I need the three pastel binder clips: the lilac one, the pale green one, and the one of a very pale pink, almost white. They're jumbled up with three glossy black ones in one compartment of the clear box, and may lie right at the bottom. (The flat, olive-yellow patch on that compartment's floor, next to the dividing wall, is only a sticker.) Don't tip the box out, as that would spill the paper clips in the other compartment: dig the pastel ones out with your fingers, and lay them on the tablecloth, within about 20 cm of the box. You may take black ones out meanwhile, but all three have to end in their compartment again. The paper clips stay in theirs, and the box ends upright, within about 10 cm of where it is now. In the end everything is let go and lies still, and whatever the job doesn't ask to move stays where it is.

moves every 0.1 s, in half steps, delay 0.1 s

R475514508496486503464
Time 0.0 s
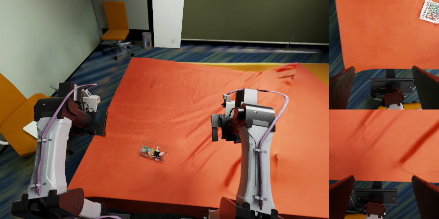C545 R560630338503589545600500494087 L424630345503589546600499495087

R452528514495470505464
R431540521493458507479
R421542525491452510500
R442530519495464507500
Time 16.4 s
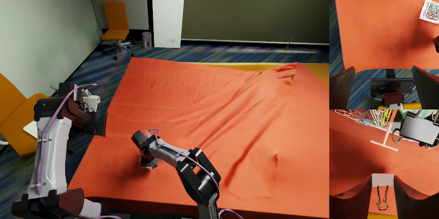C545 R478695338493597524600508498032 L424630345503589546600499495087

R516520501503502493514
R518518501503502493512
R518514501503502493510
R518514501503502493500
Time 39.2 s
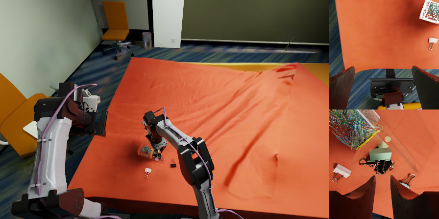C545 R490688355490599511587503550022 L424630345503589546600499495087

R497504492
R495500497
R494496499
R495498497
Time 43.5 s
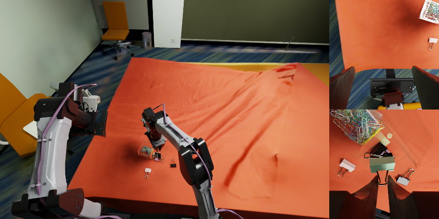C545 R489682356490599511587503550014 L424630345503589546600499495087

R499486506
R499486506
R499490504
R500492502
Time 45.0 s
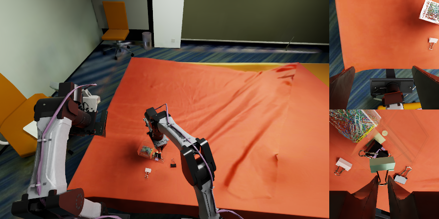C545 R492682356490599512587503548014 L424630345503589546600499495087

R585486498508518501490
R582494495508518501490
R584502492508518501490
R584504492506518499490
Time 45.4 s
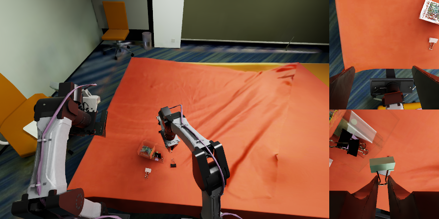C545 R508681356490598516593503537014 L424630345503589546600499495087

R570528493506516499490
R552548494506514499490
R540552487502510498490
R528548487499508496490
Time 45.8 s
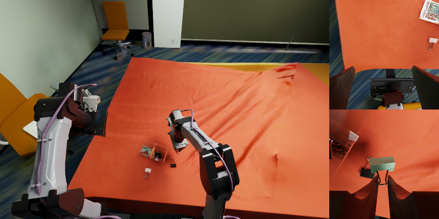C545 R517685356491598520596503529014 L424630345503589546600499495087

R517542493
R511540494
R511536492
R511534492
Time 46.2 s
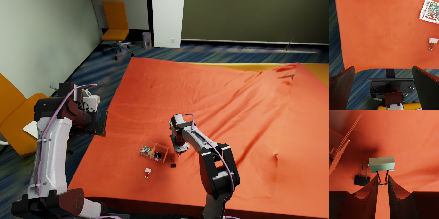C545 R519692356491597521596503527014 L424630345503589546600499495087

R511536492
R513538490495502497490
R512540488495502497490
R512540488493504497490
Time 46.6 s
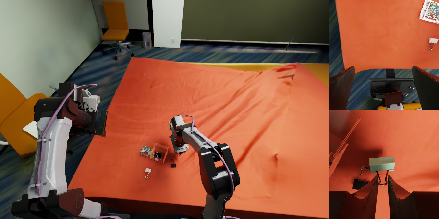C545 R518694356490597523596503527014 L424630345503589546600499495087

R512540488493504495490
R512540488493502495490
R512534488493502497514
R512530488493504497512
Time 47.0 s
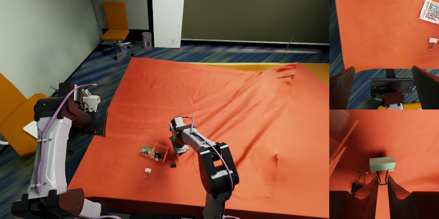C545 R518697356490597523596503527014 L424630345503589546600499495087

R512526488493504497510
R512526488493504495500
R512526488495504495500
R512526488495504495500
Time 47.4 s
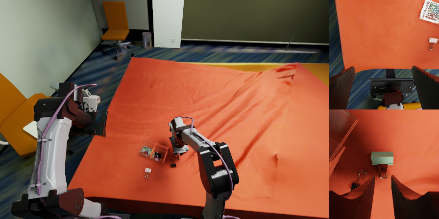C545 R518697356490597522596503527024 L424630345503589546600499495087

R512526488493502497500
R512524488493502497500
R513524490495502497500
R513524490495504497500
R513524490495504495500
R512524488493504495500
R512524488493502497500
R513524490493502497500
R512522488493504497500
R513522490495504495500
R513522490495502495500
R512522488495502497500
R512522488493502497500
R512522488493502497500
R513522490495502497500
R513522490495504495500
R513522490495504495500
R513522490495504497500
R511522490495502497500
R510522488493502497500
R512522488493502497500
R513522490495502497500
R513522490495504495500
R513522490495504495500
R513522490495504497500
R510496496495504497500
R507470503495504497500
R506428509501512504512
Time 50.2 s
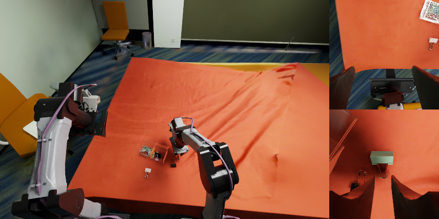C545 R519697355491597520596503527024 L424630345503589546600499495087

R501398518510520513512
R482384513515526518508
R458372515520530521500
R431406513520530521500
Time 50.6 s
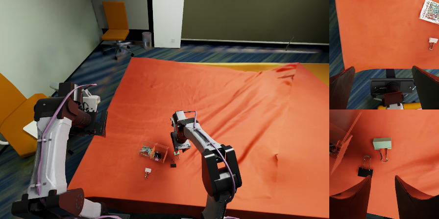C545 R519683356490597522598506520036 L424630345503589546600499495087

R414446506517528519500
R409478499511526516500
R417496503510526515500
R432508507510526513500
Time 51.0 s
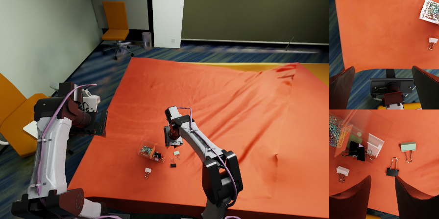C545 R505675357483593531598514512036 L424630345503589546600499495087

R446518507508524509500
R463528498503522504500
R481530495498518500500
R493538497497514496500
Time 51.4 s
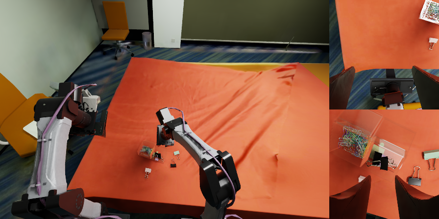C545 R495674359479590538598521506036 L424630345503589546600499495087

R502544500497510496500
R504548499495508495500
R503550495493506493500
R504548497495506495500
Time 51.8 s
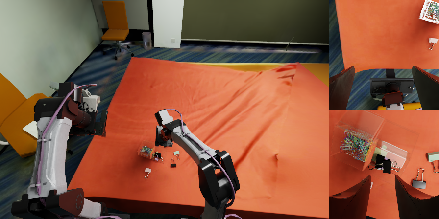C545 R493676359479589540598522503036 L424630345503589546600499495087

R502548498495506495500
R503546495495504495500
R503544495495504495500
R505538493495504493500
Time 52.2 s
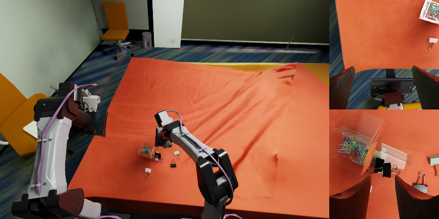C545 R493679360479589540598522503036 L424630345503589546600499495087

R505534493495504495500
R505530493495504495500
R505530493495504495500
R505530493495504495500
R505530493495504495500
R505530493495504495500
R505530493495504495500
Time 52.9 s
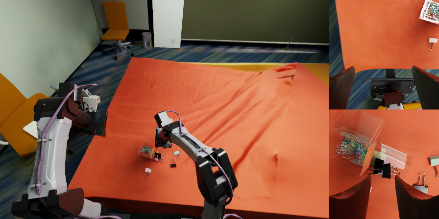C545 R493680360479590539598521503036 L424630345503589546600499495087

R505524493497504494500
R504512497
hold
hold
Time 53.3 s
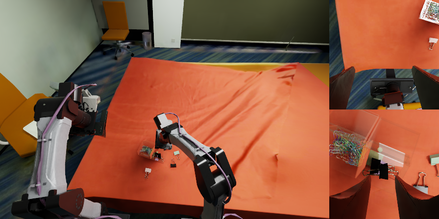C545 R493684359482591538598519501036 L424630345503589546600499495087

hold
R498506502500500500493
R494512503500498500493
R494516503500498500495
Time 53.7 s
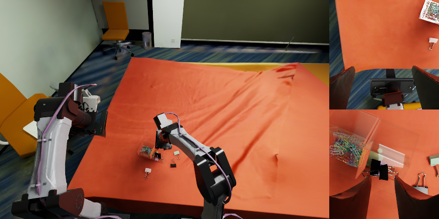C545 R493684359482591538598519501034 L424630345503589546600499495087

R496518501
R496518499
R496516499498498498500
R498518498
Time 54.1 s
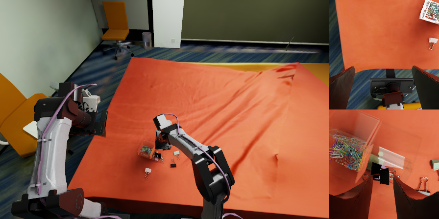C545 R492686360482590539598519502030 L424630345503589546600499495087

R498518498
R498516498
R497518496
R497520496
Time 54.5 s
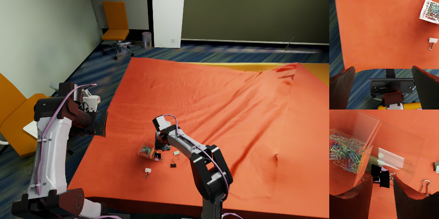C545 R492688360482591538598519502030 L424630345503589546600499495087

R499518496
R499518496
R498518498
R498518498
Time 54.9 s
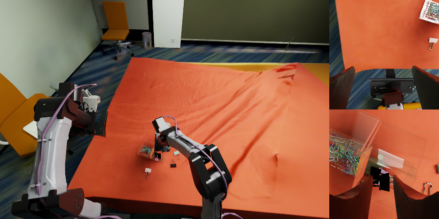C545 R491691360482591538598519502030 L424630345503589546600499495087

R497518496
R499518496
R499518496
R500512498
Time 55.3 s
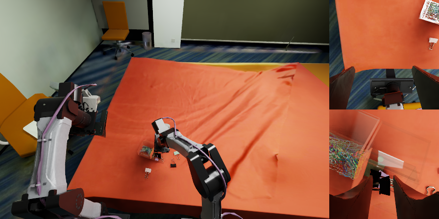C545 R491694360482591538598519502030 L424630345503589546600499495087

R500508498
hold
hold
hold
R500502500500500500470
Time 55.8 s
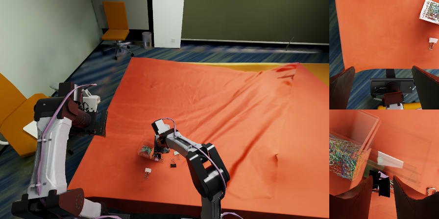C545 R491695360482591538598519502030 L424630345503589546600499495087

R500502500500500500470
R500502498500498500486
R502502498500498500486
R502502498500500500486
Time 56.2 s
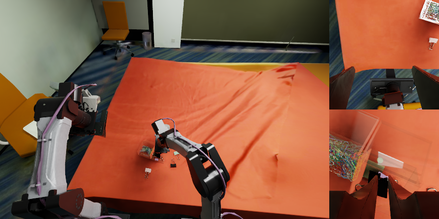C545 R491695360482591538598519502015 L424630345503589546600499495087

R499488504
R497474509
R500454510
R498436514
R496416515505498503490
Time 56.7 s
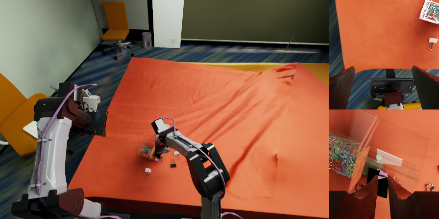C545 R491693359483592536599517502015 L424630345503589546600499495087

R498400514507498505490
R495412519509498507490
R495432517511498508490
R496446513511498506490
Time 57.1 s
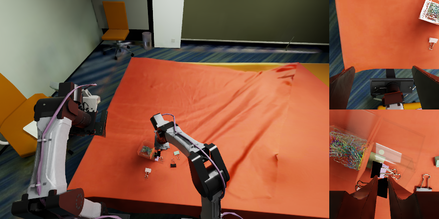C545 R491687359485593534599516501015 L424630345503589546600499495087

R498450511509498507490
R498450511509498507490
R498450512511498506490
R496450513511498506490
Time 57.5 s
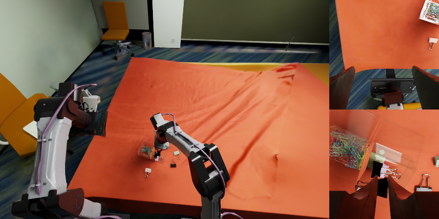C545 R491686359485593534599516501015 L424630345503589546600499495087

R498450512511498506490
R498450512511498506490
R498450512511498506490
R498450512511498506490
R498450512511500506490
R498456511509498507490
R497470509507498505490
R498484502
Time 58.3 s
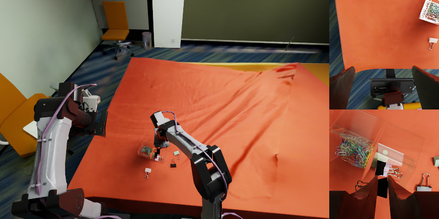C545 R491682360483591537598518502015 L424630345503589546600499495087

R498488502
R498488502
R498488502
R498488502
R498488502
R498488502
R498488502
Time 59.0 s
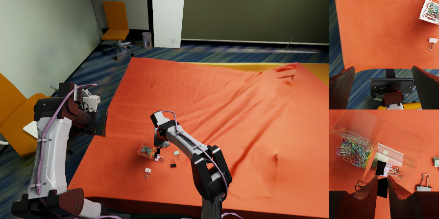C545 R490681361483591537598518502015 L424630345503589546600499495087

R500492500
R502496500
hold
hold
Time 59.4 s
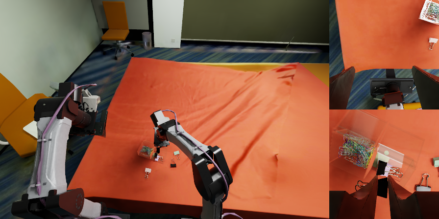C545 R490680361482591538598518503015 L424630345503589546600499495087

hold
R477500483497502496490
R454500469497504492490
R431500461499506492490
R420506458500508490490
R438516466498512488490
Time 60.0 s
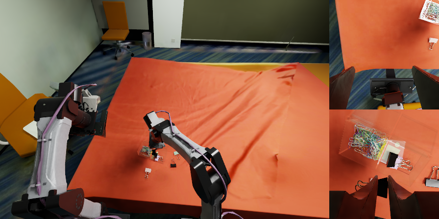C545 R483677355483591537598517505015 L424630345503589546600499495087

R442530469497514484490
R440542467495516483490
R442544469495514483490
R451566475497514484490
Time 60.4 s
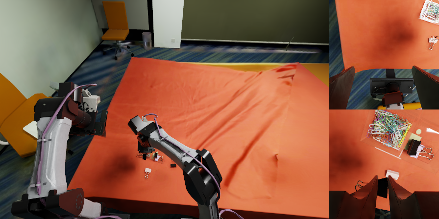C545 R472676348487592537599512504015 L424630345503589546600499495087

R463580486500514486490
R478582491498514486490
R489586496498512488490
R498584498498510490490
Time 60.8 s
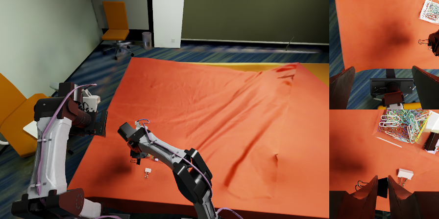C545 R465682345491592538600509501015 L424630345503589546600499495087

R505586495496508488490
R511586490493506485490
R511582490493504485490
R511576490494504487490
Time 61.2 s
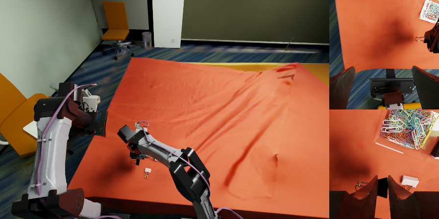C545 R464686347491592539599510499015 L424630345503589546600499495087

R510574488494504487490
R510574488494504487490
R510572488494504487490
R512572488494502487490
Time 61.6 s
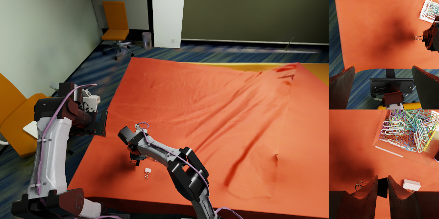C545 R464689347491592539599510499015 L424630345503589546600499495087

R512568488494502487490
R512564486494504487514
R512562486494504487512
R512558486494504489510
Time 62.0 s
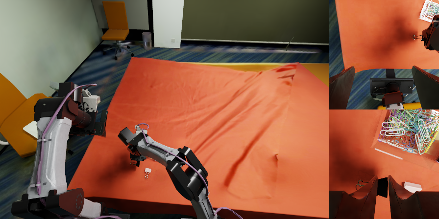C545 R464691347491592539599510499021 L424630345503589546600499495087

R512558486496502488500
R514558486494502487500
R514554486494502487500
R512552488494502487500
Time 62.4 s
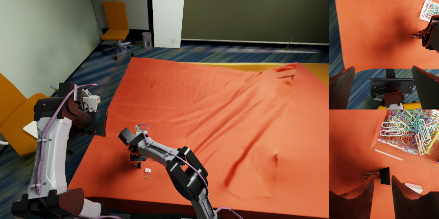C545 R464692347491592539599510499026 L424630345503589546600499495087

R512552488494502487500
R512552488494502487500
R512552488494502487500
R512552488494502487500
R510544488496502488500
R509526490499502494500
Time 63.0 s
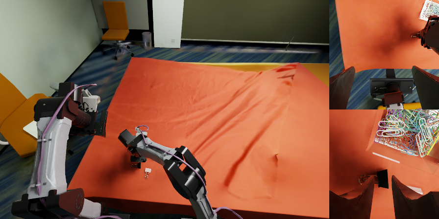C545 R464696346494593537600507499026 L424630345503589546600499495087

R503510495
R502504500
hold
hold
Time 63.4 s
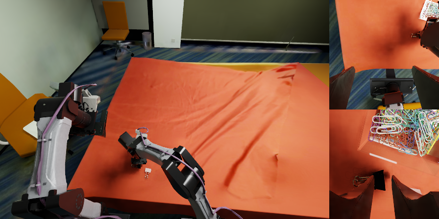C545 R465698345497593536600504498026 L424630345503589546600499495087

hold
hold
hold
R493472505
R487446510500498500500
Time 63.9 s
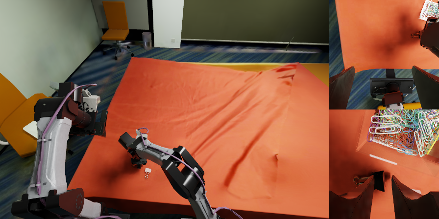C545 R465699345497593537600504498026 L424630345503589546600499495087

R484428515500482502505
R479424518505466507505
R487432508501452504500
R492424503501444504500
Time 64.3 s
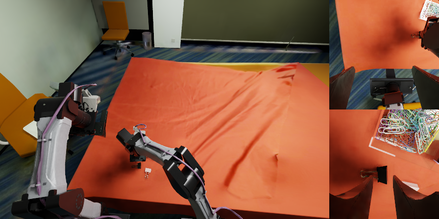C545 R464693346496593536600502505029 L424630345503589546600499495087

R489410508501440508500
R496402511504440510500
R507402515504440512500
R515404516504440513500
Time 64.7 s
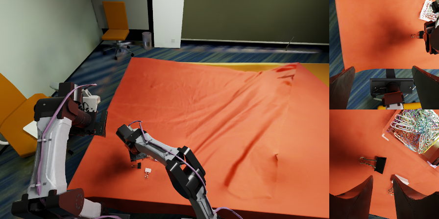C545 R465686345489595530595501531030 L424630345503589546600499495087

R527414516504438512500
R533424517504438512500
R539436516504436512500
R541446514504436512500
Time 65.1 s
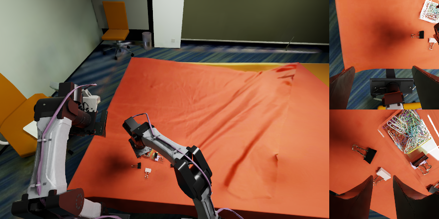C545 R470680347482595526585502552030 L424630345503589546600499495087

R544456509504436512500
R549468504502436510500
R551474502499434508500
R551476502499434508500
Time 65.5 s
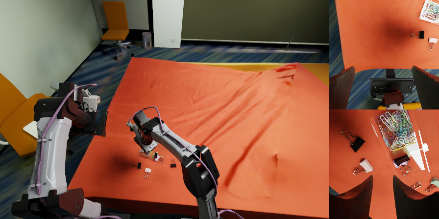C545 R478677350473595518566504575030 L424630345503589546600499495087

R547478502502434510500
R545478505504434512500
R537490506504436512500
R528498508504442513500
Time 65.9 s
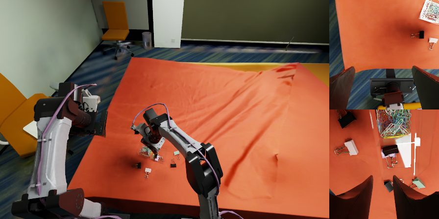C545 R486678352470595508546506589030 L424630345503589546600499495087

R515500504502454512500
R506508499500468510500
R498514500500480510500
R496518499497488509500
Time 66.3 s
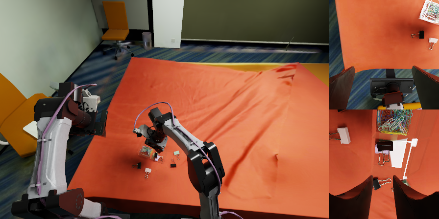C545 R490679353467594503524505597030 L424630345503589546600499495087

R496516503497492509500
R496516503495494507500
R496520503495496507500
R497524505495496507500
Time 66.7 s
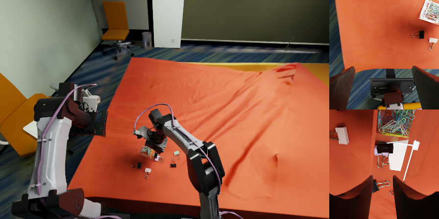C545 R490681353466594503521504598030 L424630345503589546600499495087

R496522503495496507500
R498516500495496507500
R498510498495496507500
R498506498495498507500
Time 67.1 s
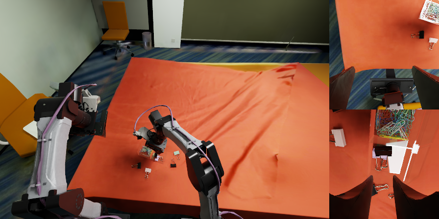C545 R490683354466594503521504598030 L424630345503589546600499495087

R498504500495498507500
R498504500495498507500
R498504500495498507500
R498504500495498507500
R498504500495498507500
R498504498495498505500
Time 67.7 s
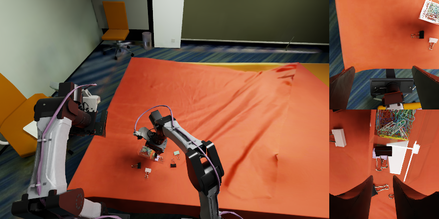C545 R490684354465594503521505598030 L424630345503589546600499495087

R496502499497496505500
hold
hold
hold
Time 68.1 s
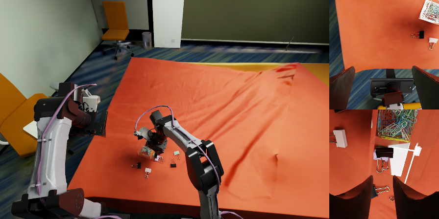C545 R490684354463593501520507598030 L424630345503589546600499495087

hold
hold
hold
hold
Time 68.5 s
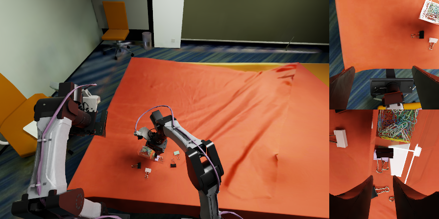C545 R490684354463593500519507598030 L424630345503589546600499495087

R502504500500502498492
R504510497498502498492
R504512497497502496494
R504516497
R505520495
